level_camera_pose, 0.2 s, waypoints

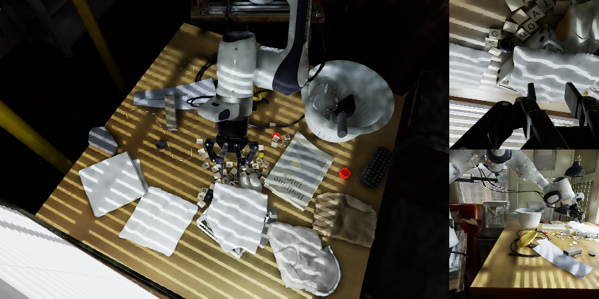R 17 716 295, -4 81 -59, 100 0 -7, 39. Camera 834, 0 89 45, 100 0 0
R504679324496581441600500493039

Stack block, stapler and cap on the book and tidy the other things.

R496676327498579439600500497045
